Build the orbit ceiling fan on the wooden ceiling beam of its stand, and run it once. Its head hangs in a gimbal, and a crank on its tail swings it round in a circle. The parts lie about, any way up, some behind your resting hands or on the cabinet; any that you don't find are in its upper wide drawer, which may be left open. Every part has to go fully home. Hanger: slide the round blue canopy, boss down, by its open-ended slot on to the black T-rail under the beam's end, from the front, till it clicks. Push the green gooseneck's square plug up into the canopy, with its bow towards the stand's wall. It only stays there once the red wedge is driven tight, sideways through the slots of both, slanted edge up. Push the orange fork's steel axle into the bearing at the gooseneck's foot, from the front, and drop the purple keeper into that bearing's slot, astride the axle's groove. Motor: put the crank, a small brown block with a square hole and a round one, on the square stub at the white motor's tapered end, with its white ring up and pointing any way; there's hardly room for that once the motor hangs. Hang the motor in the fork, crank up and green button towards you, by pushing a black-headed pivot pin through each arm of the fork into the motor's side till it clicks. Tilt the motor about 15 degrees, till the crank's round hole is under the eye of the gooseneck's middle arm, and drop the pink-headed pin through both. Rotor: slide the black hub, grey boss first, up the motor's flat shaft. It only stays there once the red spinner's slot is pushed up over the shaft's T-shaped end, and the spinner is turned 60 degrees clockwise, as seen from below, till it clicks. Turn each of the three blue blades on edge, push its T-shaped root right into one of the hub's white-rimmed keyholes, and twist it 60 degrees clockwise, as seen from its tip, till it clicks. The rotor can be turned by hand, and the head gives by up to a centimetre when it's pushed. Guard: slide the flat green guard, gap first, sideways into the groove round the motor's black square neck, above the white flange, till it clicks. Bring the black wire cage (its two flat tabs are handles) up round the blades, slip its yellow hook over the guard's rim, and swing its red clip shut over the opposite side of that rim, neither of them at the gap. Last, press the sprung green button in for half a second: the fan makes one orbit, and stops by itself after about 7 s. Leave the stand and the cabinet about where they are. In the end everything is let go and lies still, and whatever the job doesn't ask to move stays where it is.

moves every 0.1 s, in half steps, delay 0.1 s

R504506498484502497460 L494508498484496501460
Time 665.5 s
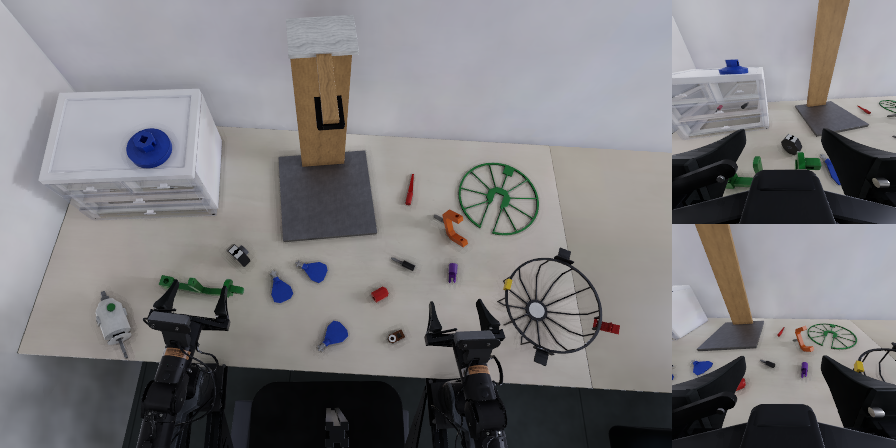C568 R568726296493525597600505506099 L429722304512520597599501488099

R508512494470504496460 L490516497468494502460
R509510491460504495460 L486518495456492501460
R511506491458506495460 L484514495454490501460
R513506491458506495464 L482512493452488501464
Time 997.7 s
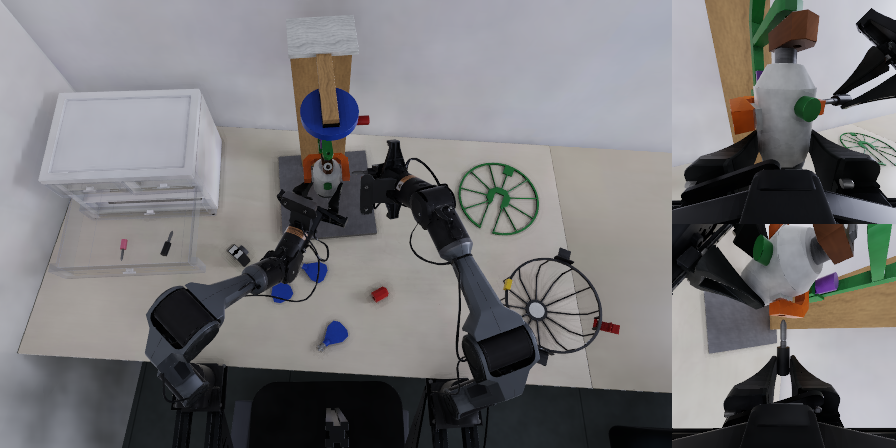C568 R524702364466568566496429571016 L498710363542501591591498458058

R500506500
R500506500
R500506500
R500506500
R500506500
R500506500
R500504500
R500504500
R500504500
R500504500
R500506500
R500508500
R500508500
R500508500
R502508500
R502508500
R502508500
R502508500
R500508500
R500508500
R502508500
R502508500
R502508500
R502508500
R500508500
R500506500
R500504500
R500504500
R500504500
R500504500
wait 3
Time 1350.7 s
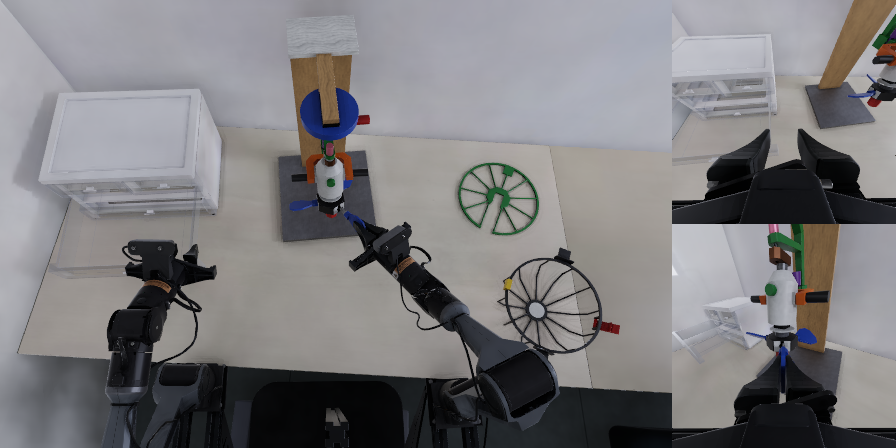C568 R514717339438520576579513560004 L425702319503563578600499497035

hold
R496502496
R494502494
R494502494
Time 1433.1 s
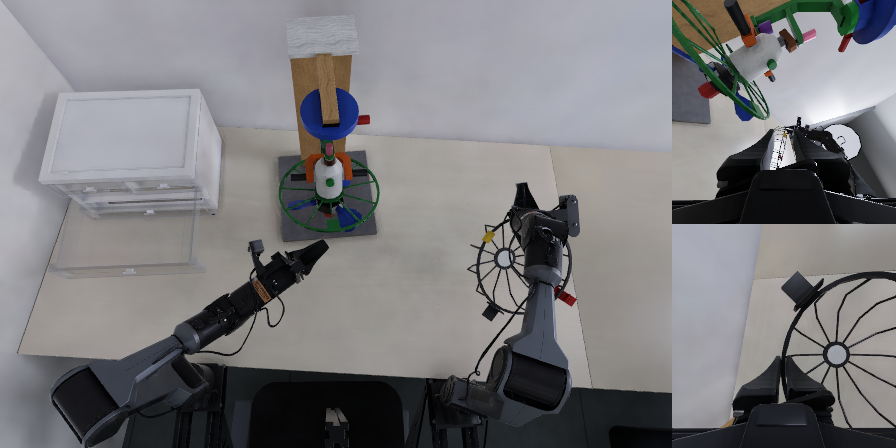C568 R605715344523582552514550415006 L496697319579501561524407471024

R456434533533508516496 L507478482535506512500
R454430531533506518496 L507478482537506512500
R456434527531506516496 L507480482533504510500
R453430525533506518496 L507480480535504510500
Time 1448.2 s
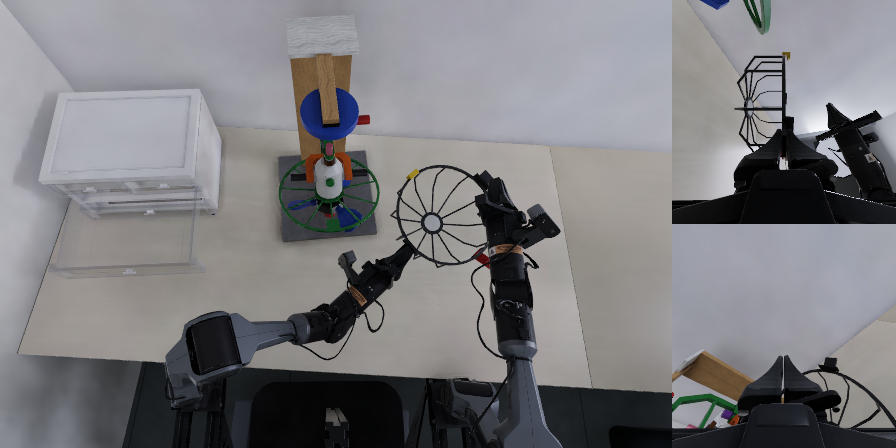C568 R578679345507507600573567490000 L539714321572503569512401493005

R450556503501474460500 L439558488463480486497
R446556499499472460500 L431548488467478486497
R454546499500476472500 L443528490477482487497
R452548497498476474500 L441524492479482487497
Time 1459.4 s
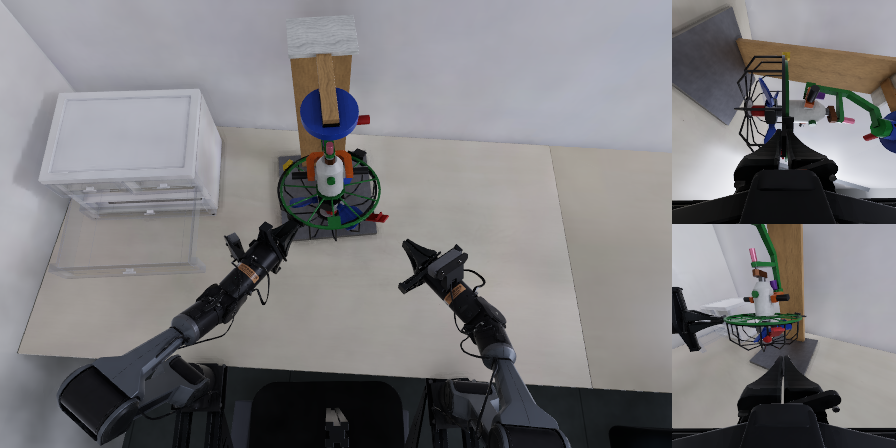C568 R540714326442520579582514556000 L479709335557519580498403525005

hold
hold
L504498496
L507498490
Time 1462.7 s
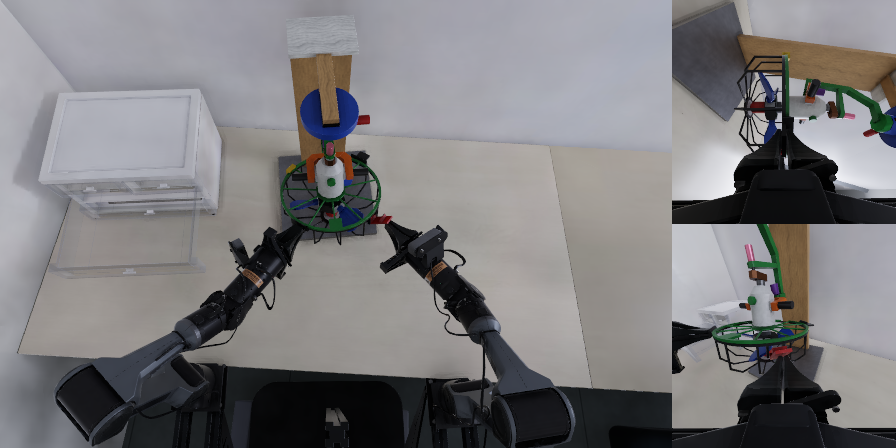C568 R530712337442520579581514557000 L482709332556519580497403525005

R481476523 L502496496
R481480523 L502496496
R485486521 L502496498
R487490519 L502496498
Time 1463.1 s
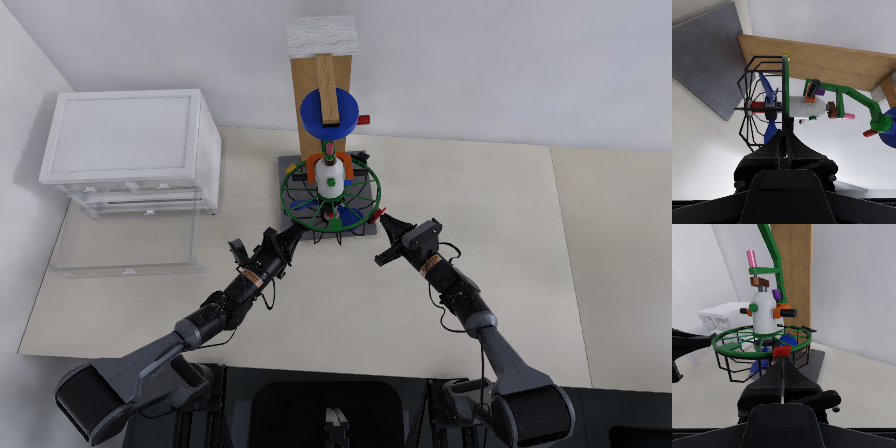C568 R527709340441520578581514557000 L482709332556519580496403526005

R489492517 L500496498
R493492514 L500496498
R493494514 L500496498
R489494517 L502496498
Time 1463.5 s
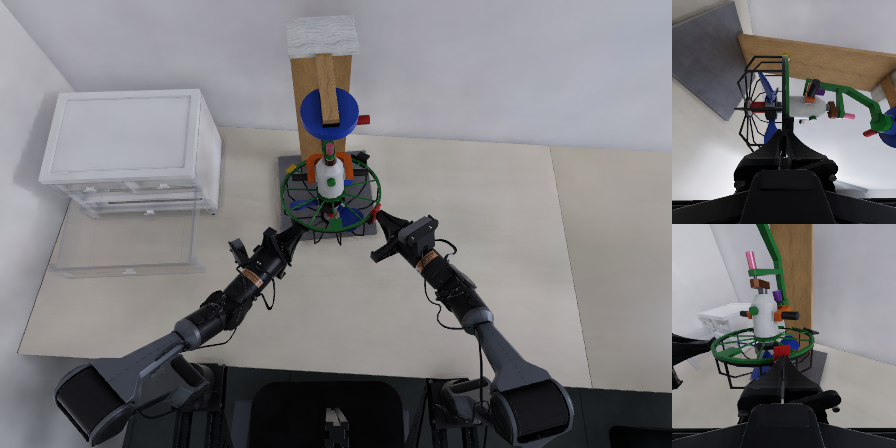C568 R525708341441520578581515557000 L482709332557519580496403526005

R493494514 L502496498
R497494512 L502496496
R499494510 L504496496
R499494508 L504496496
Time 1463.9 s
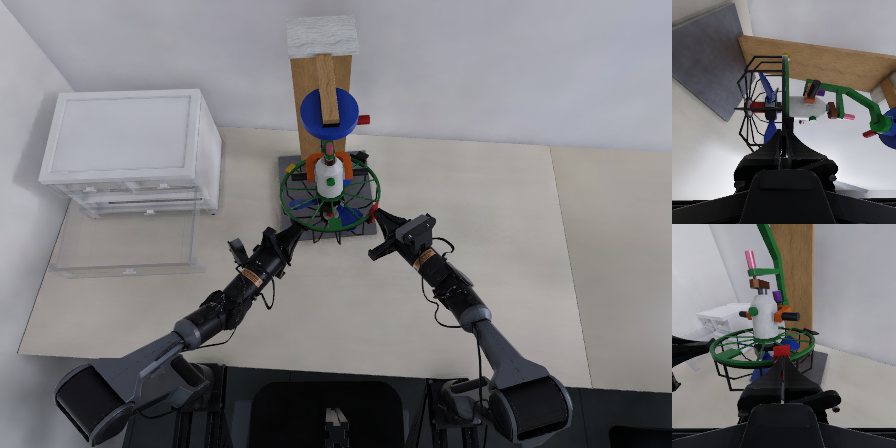C568 R524708342442520579581515556000 L481709333556519581496403526005

R499496508 L504496496
R499496508 L504496496
R499494508 L504496496
R499494508 L504496496
R499494508 L504496496
R499494508 L504496496
R499496508 L504496496
R500496506 L504496496
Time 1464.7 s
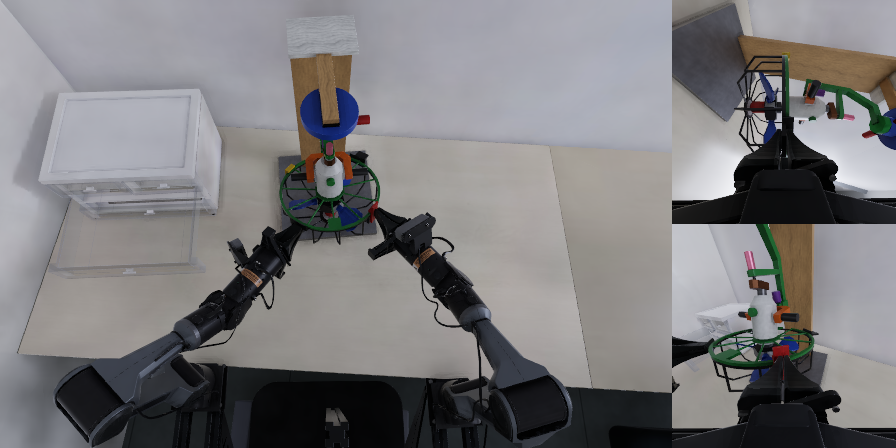C568 R524708342442520579582514556000 L481709333556519581496404526005

R500498504 L506498496
L506498496
L506496496
L506498496
L506498496
L506498496
L506496496
L506496496
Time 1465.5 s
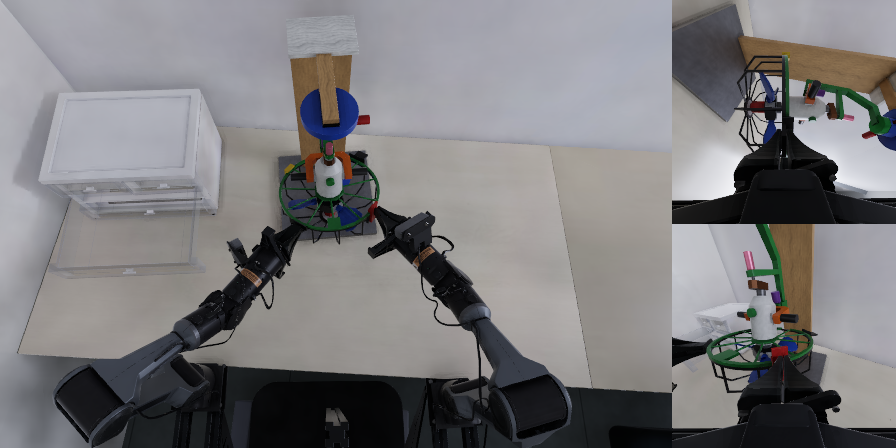C568 R524708343442520579582514556000 L481709333556519581495404526005

L506498496
R496498502 L506498496
R492498504 L506496496
R492498504 L506496496
R494498502 L508498494
R507496490 L508498494
R521494477 L510496493
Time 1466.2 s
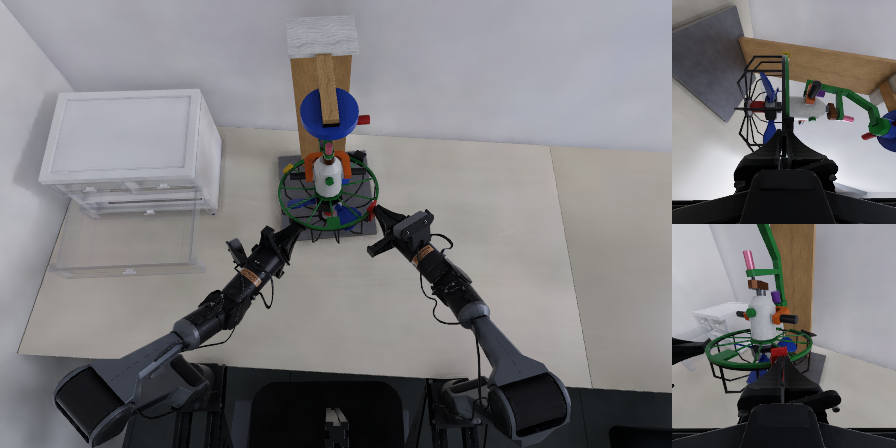C568 R524708344442521579582512556000 L480709333555519581495404526005

R519494477 L510496493
R520494473 L506498496
R522494471
R522496471
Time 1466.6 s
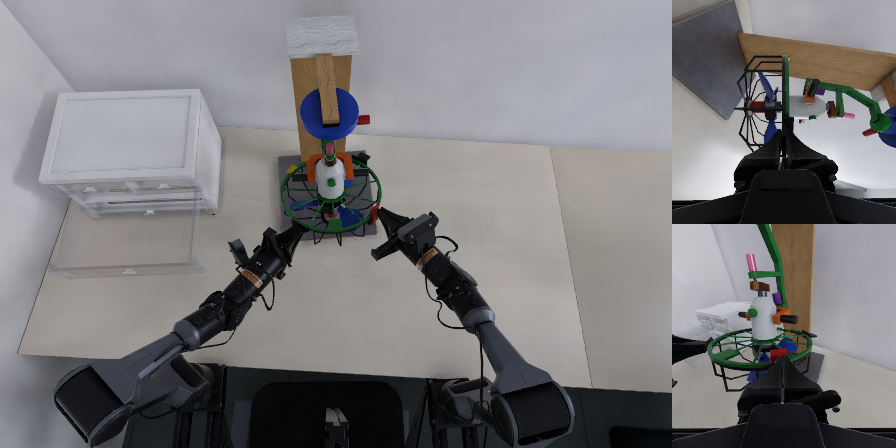C568 R527706341442521579581512557000 L482709332557519580496403526005

R517498477
R515498479
R515498477
R515498477
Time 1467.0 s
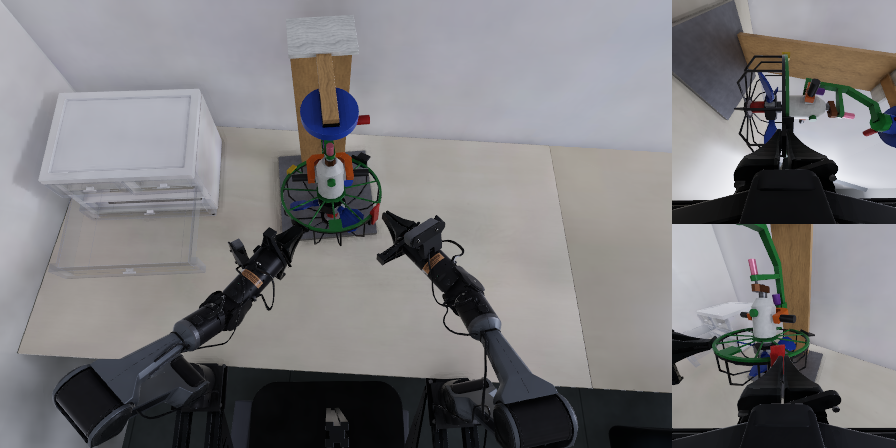C568 R529705339442520579581512557000 L482709332557519580496403526005

R515500477
R515500477
R513500479
R509502483
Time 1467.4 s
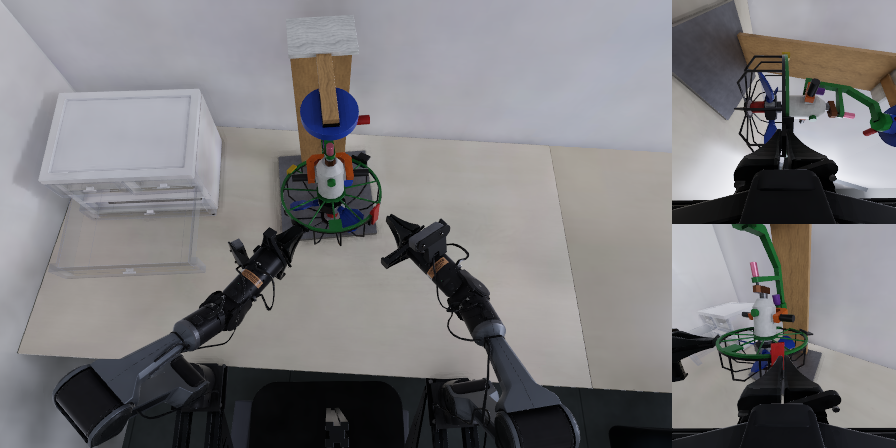C568 R531705337442520579581512557000 L482709332557519580496403526005

R505502488
R505502490
R505502490
R505502490
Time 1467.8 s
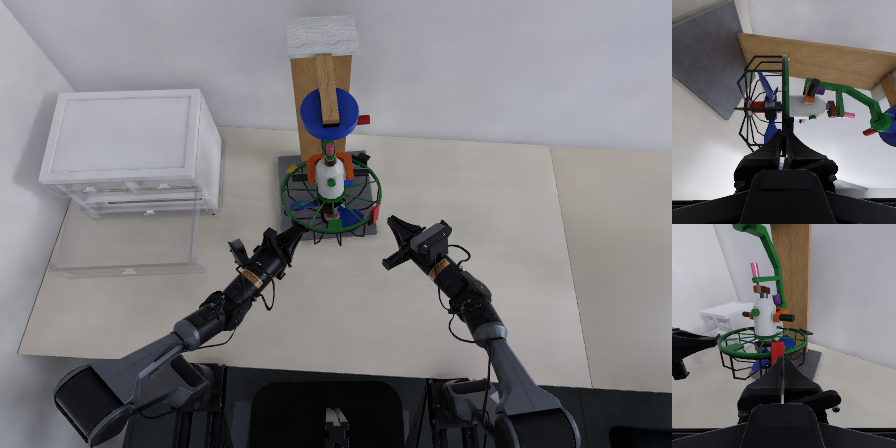C568 R531705336442520579581512557000 L482709332557519580497403526005

R503502490
R503502490
R503502490
R503504490
R503504490
R503502490
R503502490
R503502490
R488476499508500507500
R474452506519500511500 L498502502
R461430512527500514500 L498504502
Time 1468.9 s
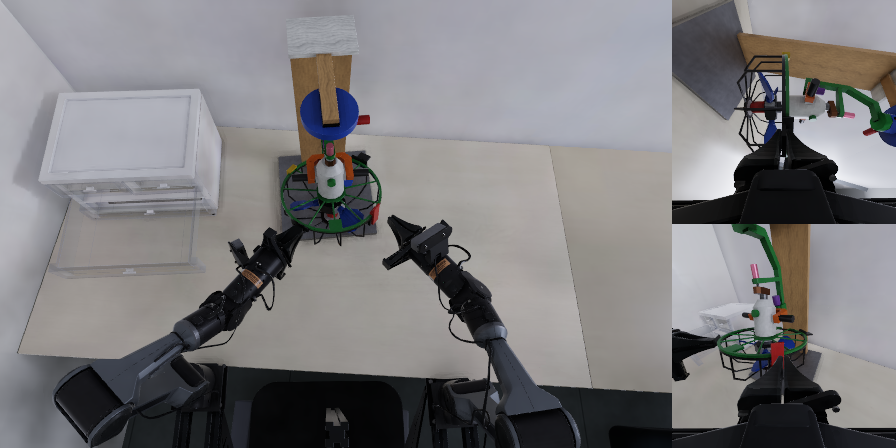C568 R530702336442517579581511557000 L482709332557519580497403525005

R471442512521500513500
R473440514521504513500 L498502502498500498519
R471436516523506515500 L498502502498498498519
R469428518527506514500 L498504502498498498513
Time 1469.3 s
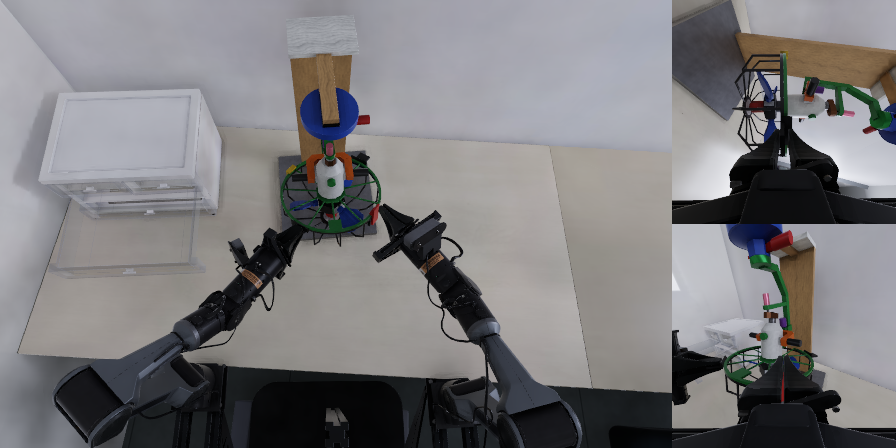C568 R525693339441505581581509558000 L482708332558518580497403524016

R473422522529512516500 L498508502
R473418524529518516500 L498512502494498500500
R483440517521516513500 L498514500494498500500
R487450517515520513500 L492512493494498500500
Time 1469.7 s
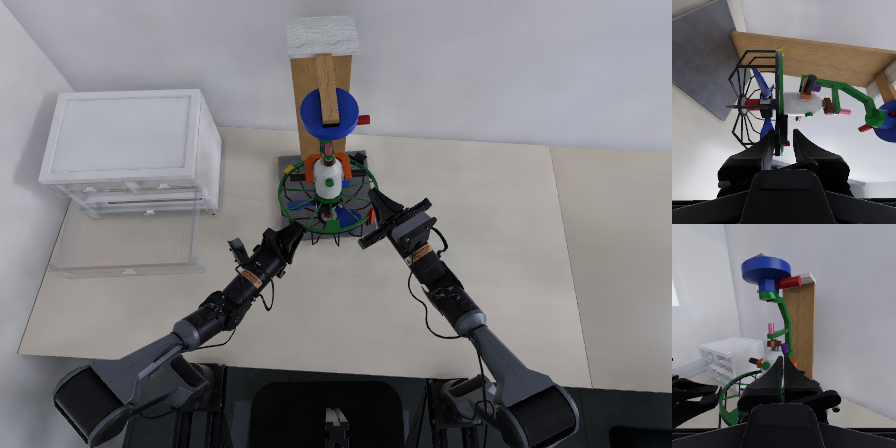C568 R518680343448486584584505554000 L482707332558516580496403522023

R485454517513524513500 L485512485494498502500
R483464517509530509500 L476512471492498502500
R485474517502534508500 L469516460490500505500
R485498513492536502500 L465518454488500505528
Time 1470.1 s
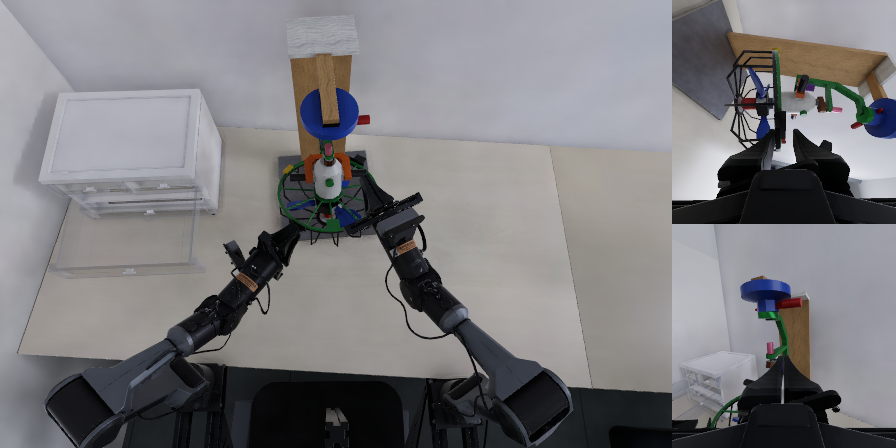C568 R514675346458480588589507544000 L480704329558514581495402520023

R482518507484534499500 L463516450488500505528
R476542498475532492500 L461512448488498505514
R469558490467528488500 L461512446486498507500
R469566480465520484500 L465514448485500509500
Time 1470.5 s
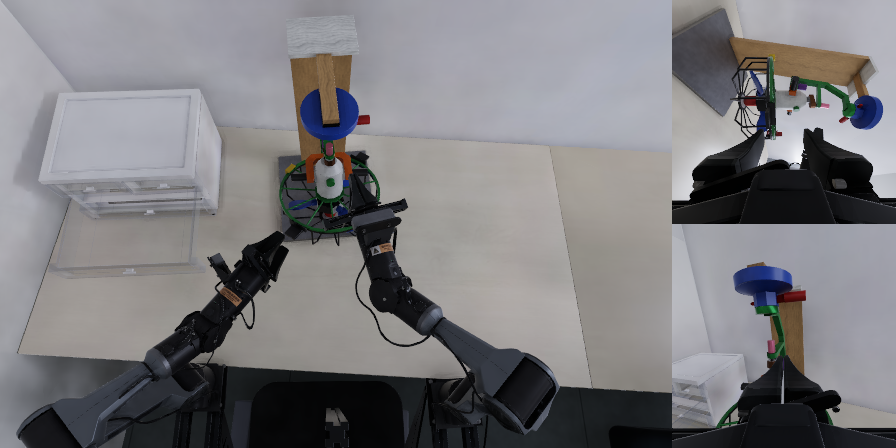C568 R507679346475491596596508526000 L472700320557512581494402519050

R473564478467514484500 L473518454485502509500
R479556477473510486500 L481522459486504507500
R489536485483506491500 L494524470486506505500
R492530493486504493500 L503528482488506505500
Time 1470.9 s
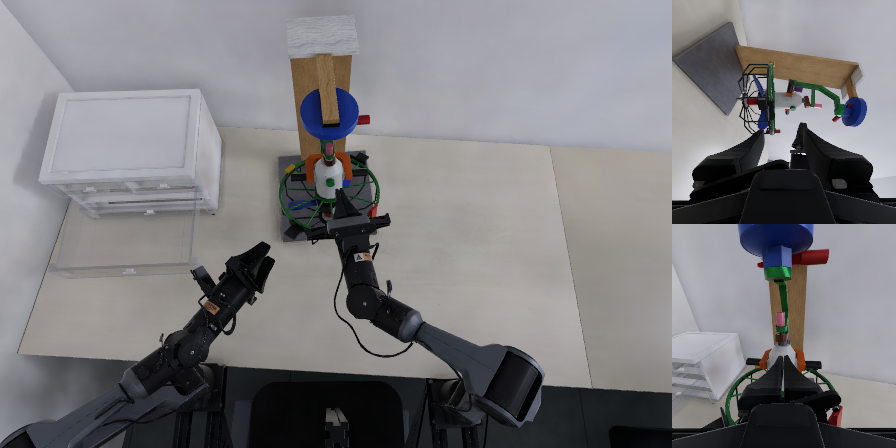C568 R502688343480508598598503520000 L467698315555514582494402521050

R492526497488504493500 L509528487488508505500
R490526499488502493500 L513526489490508503500
R492522499492502495500 L513526489490508503500
R498516504494502496500 L511524491490506503500
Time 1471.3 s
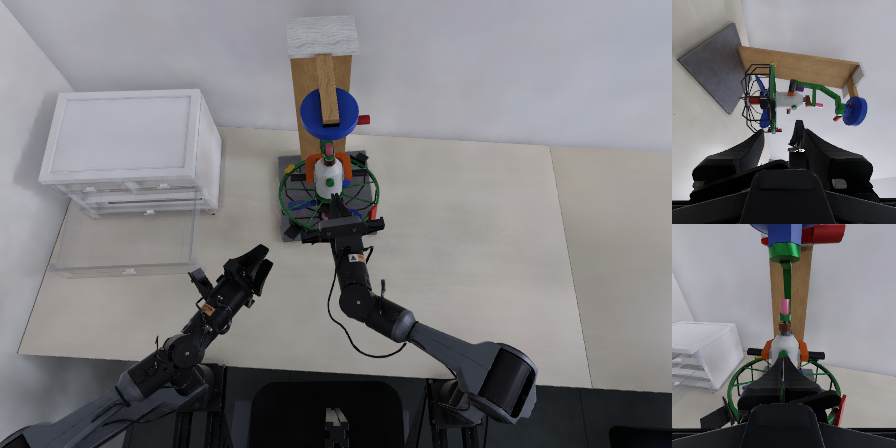C568 R501691343482515597598501518000 L467698314556515582495402521050

R500512508 L510524493490506503500
R501510512 L510524493490506503500
R501510514 L511524491490506503500
R503510518 L511524491490506503500
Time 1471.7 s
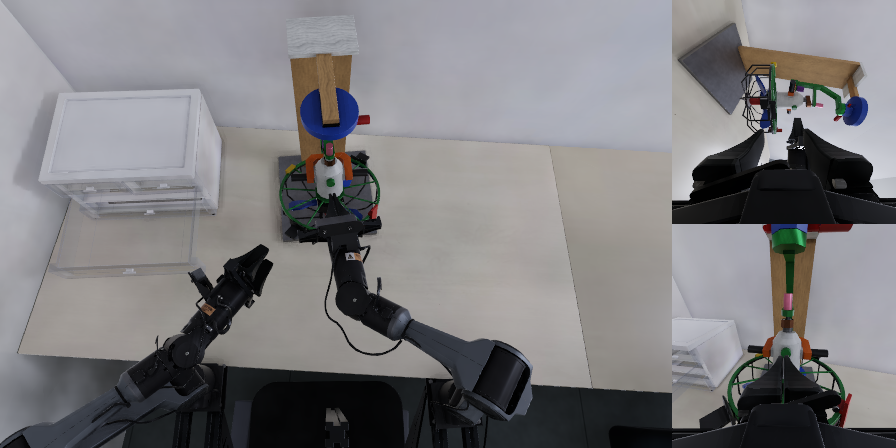C568 R500693344483516597598500518000 L467698314556516581496402522050

R503506514 L510522493492506502500
R502502508 L510522493492506500500
L511522491492506500500
L511524491490506503500
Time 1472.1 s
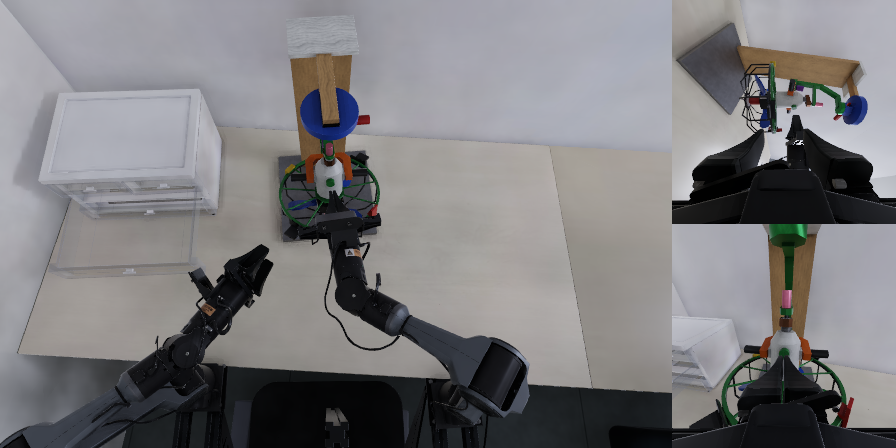C568 R500693346483516597598499517000 L467698314556515581495402521050

L510526493490504503500
L510524493490504503500
L508522494490504503500
L508522494492504502500
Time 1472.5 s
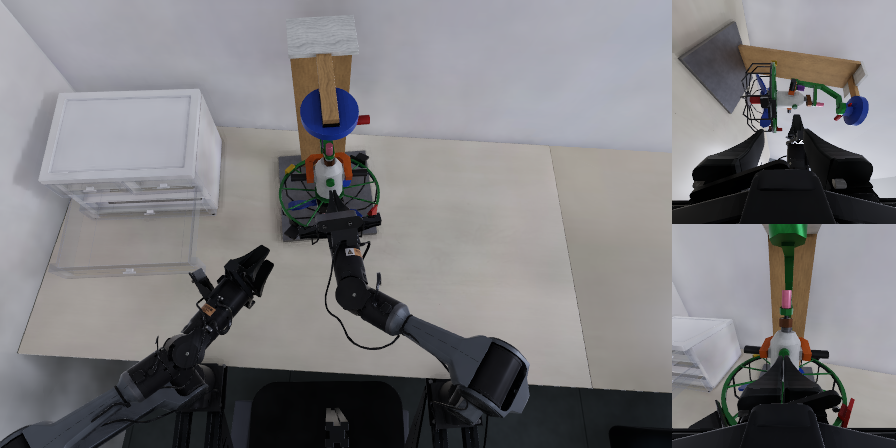C568 R500693346482516597598500518000 L467699314556516581496403522050

L508520494492504502500
L510520495492504500500
L508520496492504502500
L508518496492504500500
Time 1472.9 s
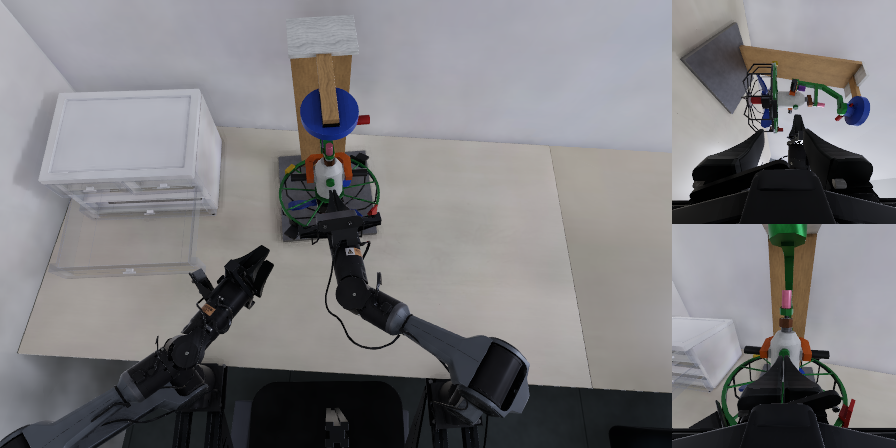C568 R500693346482516597598500518000 L467699314556516581496403522050

L508518496494504502500
L510518493492504500500
L508518494492504500500
L508518496492504502500
L508520496494504502500
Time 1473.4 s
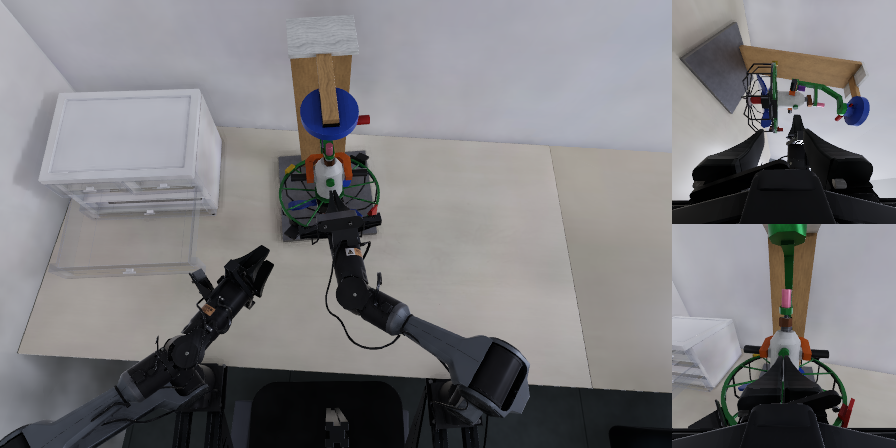C568 R500694346482516597598500518000 L467699314556516581496403522050

L508520496494506502500
L508518494492504500500
L508522494490504501500
L510524493490506503500
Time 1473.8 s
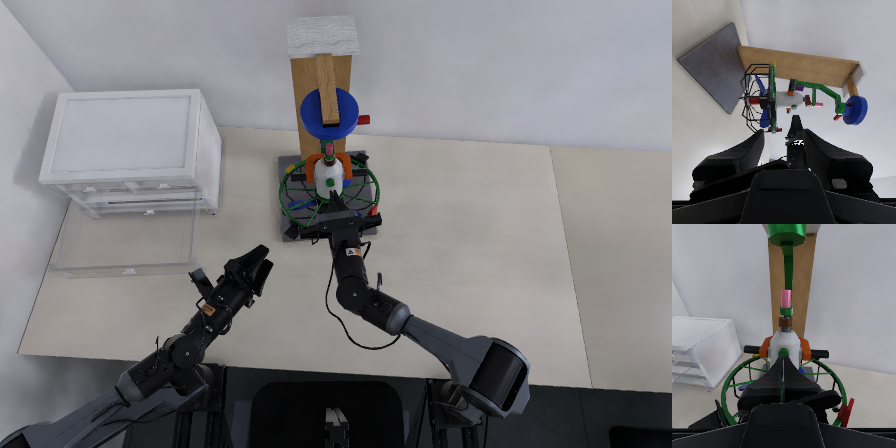C568 R500693346482516597598500518000 L467698314556515581496402521050

L510522493492504502500
L510522493492506502500
L510522493492506502500
L510522493492506500500
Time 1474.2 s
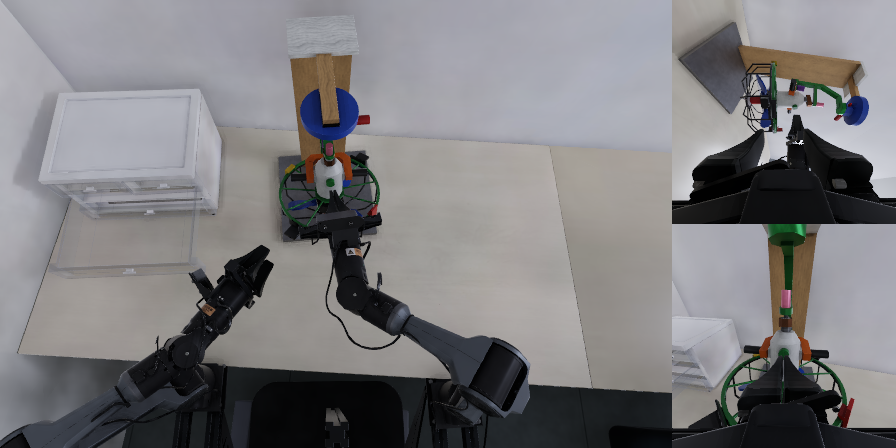C568 R500693346482516597598500518000 L467698314556515581496402521050

L512524493490506503500
L510524493490506503500
L509524491490506503500
L509524491490506503500
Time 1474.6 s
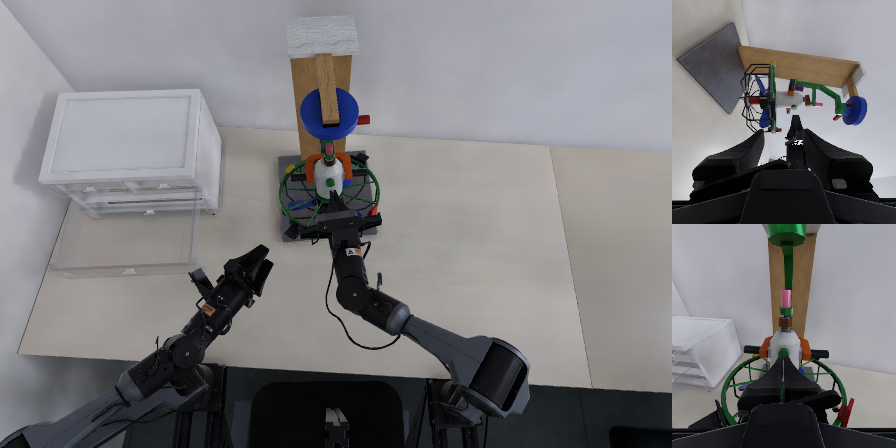C568 R500693346482516597598500518000 L467698314556515581495402521050

L511524491490506503500
L511524491490506503500
L510524493490506503500
L510522493492506502500
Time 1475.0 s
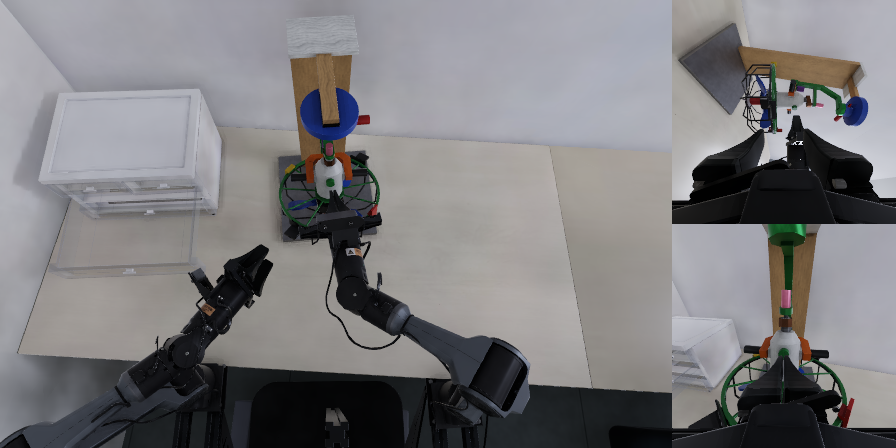C568 R500693346482516597598500518000 L467698314556516582496402522050

L511522491490506503500
L511522491490506501500
L512522493492506502500
L512520493492506500500
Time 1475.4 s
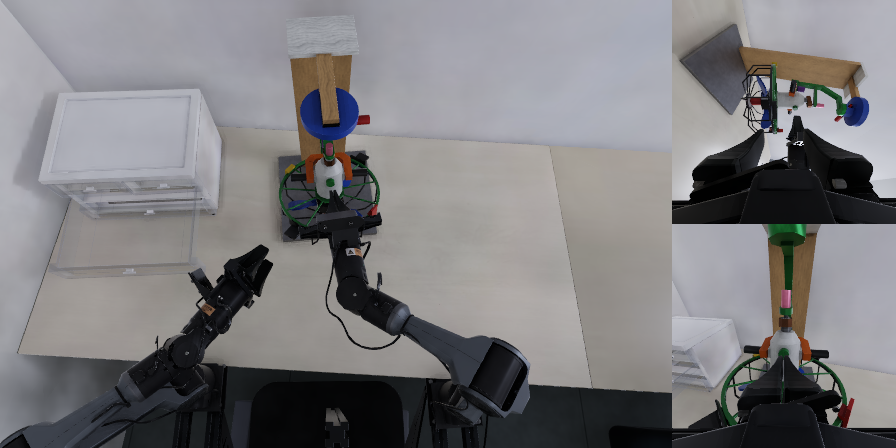C568 R500693346482516597598500518000 L467699314556516582496403522050

L510520493492506500500
L510522493490504503500
L509524491490506503500
L510524493490504503500
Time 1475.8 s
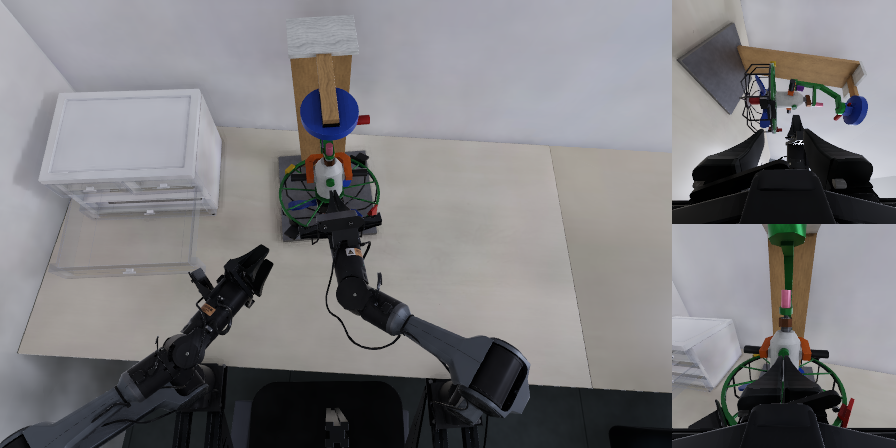C568 R500693346482516597598500518000 L467699314556516581496403522050

L510520493492504500500
L510520493492506502500
L508520494492504502500
L510520493492506500500
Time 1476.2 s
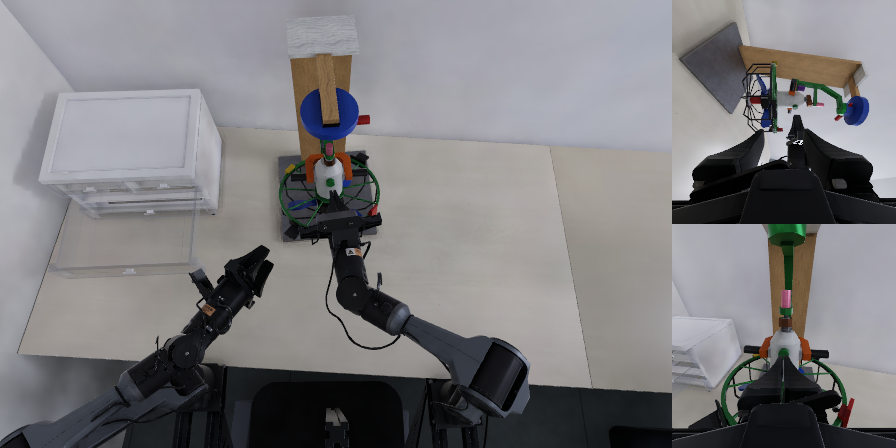C568 R500693346482516597598500518000 L467699314556516581496403522050

L510520493492506502500
L510520493492506500500
L510522493490506503500
L512524493490506503500
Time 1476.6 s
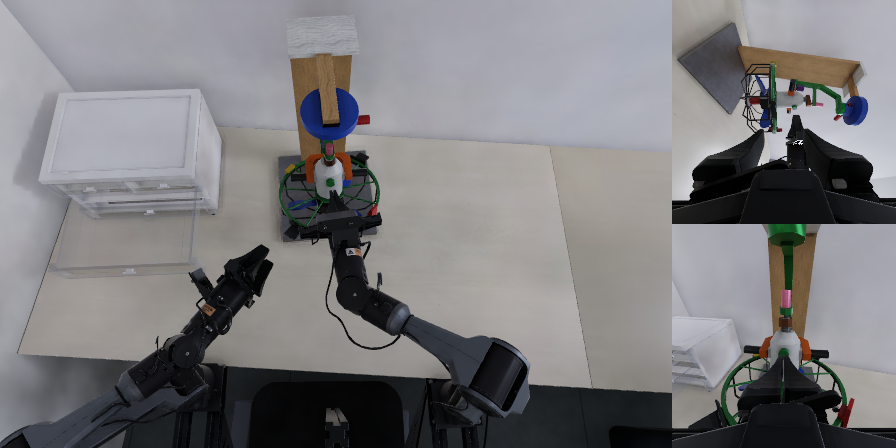C568 R500693346482516597598500518000 L467698314556515581496402521050

L511524491490506503500
L511522491492506502500
L510522493492504502500
L510520493492504502500
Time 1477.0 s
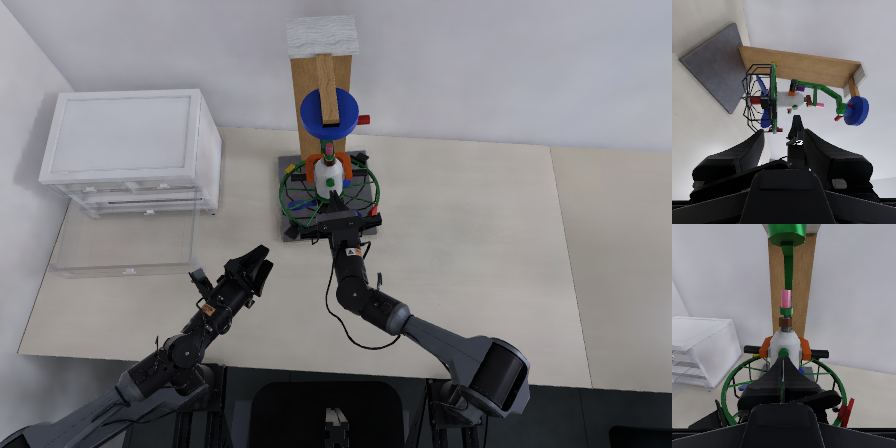C568 R500693346482516597598500518000 L467699314556516581496402522050

L508520494492504502500
L508520496492504500500
L508520496492504500500
L508520496492504500500
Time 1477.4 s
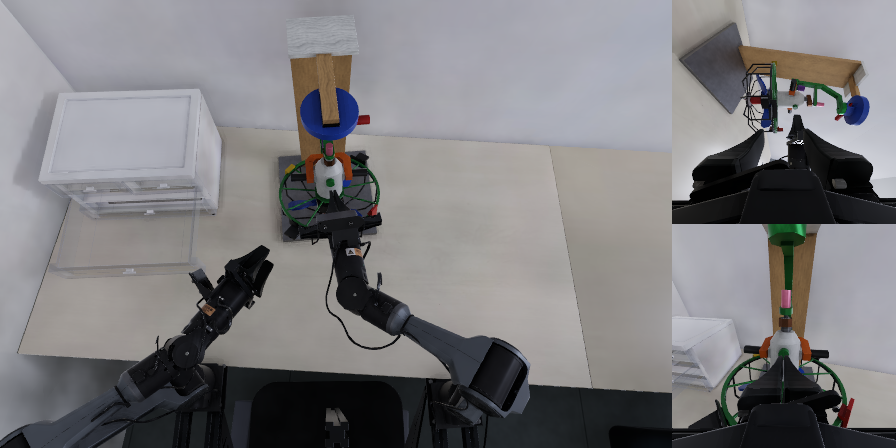C568 R500693346482516597598500518000 L467698314556516581496402522050

L508520494492504500500
L508522494492504502500
R497504510 L508522494492504502500
R495506520 L508522496492504502500
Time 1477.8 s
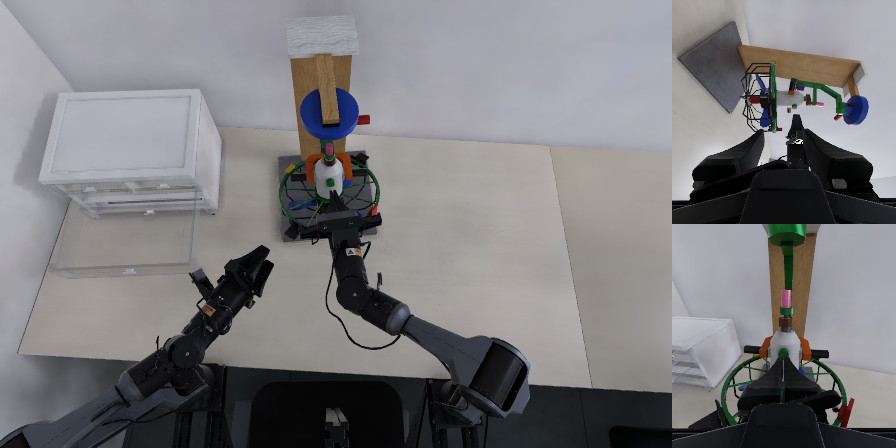C568 R500693346482516597598500518000 L467698314556515581496402522050

R492508529 L508522496492504502500
R488510533 L508522496490504503500
R486508529 L508522494490504501500
R488506527 L508520494492506502500
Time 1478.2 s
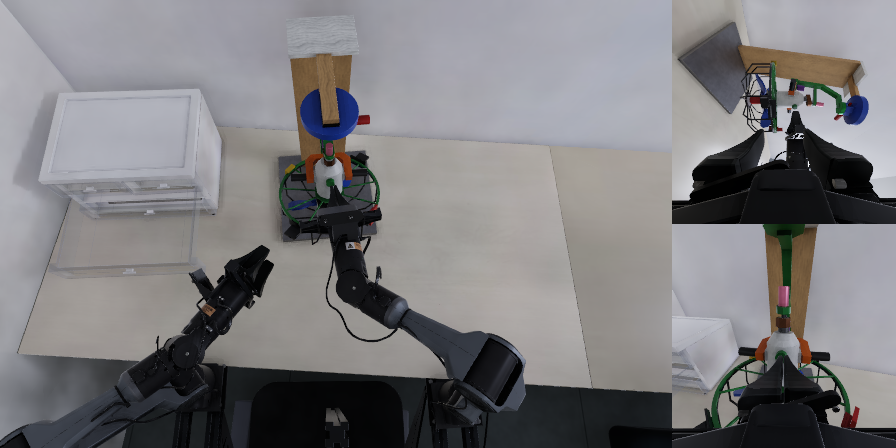C568 R500695350483517597598500517000 L467698314556516581496402522050

R490504525 L510520493492506502500
R489502523 L510522493492506500500
R493504522 L512522493490506501500
R495506522 L512522493490506501500
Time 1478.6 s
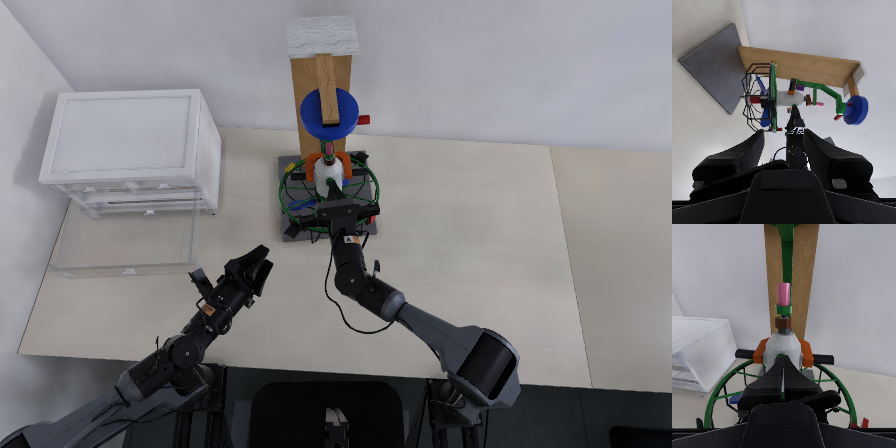C568 R500696353483517597598500518000 L467698314556515581495402521050

R497510522 L509524491490506503500
R501512524 L509524491490506503500
R501512520 L510524493490506503500
R501510518 L512524493490506503500
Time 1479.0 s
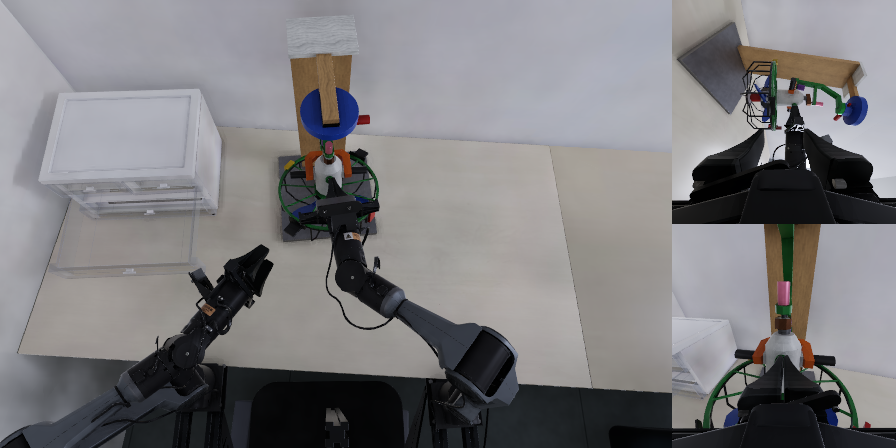C568 R499696355481516597598500519000 L467698314556515581496402521050

R501510514 L511524491490506503500
R501510512 L511522491490506503500
R501510512 L510522493492506502500
R503510512 L510520493492506500500
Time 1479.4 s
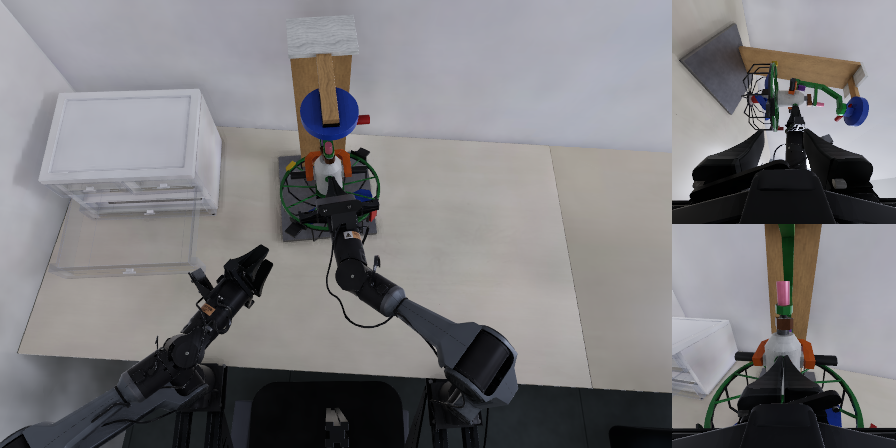C568 R499696355481516597598500519000 L467699314556516581496402522050

R500504492 L512520493492506500500
R496498472500502500500 L511524491490506503500
R499492456 L509526491490506503500
R502488444500500500500 L510524493490504503500
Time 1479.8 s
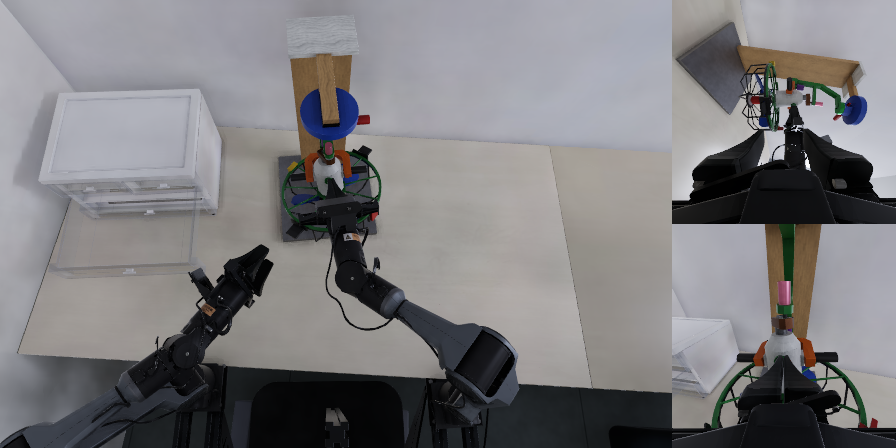C568 R499696353481516597598501519000 L467698314556515581496402521050

R510482433500496500500 L510524493490504503500
R515480425500492500500 L510522493492506502500
R521480425500490498540 L508520494492504500500
R520482431500490498540 L510520493492504500500
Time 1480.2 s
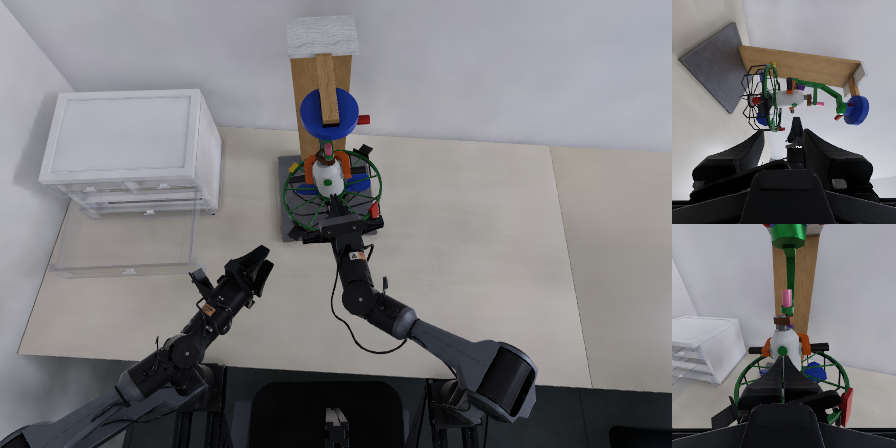C568 R501692340476516596597501524011 L467698314556515581496402521050

R518486443500492498540 L510524493490504503500
R510494463500496498539 L508522496492504502500
R508496469500496498524 L508522496492504502500
R508496471500496498509 L508520496492504502500
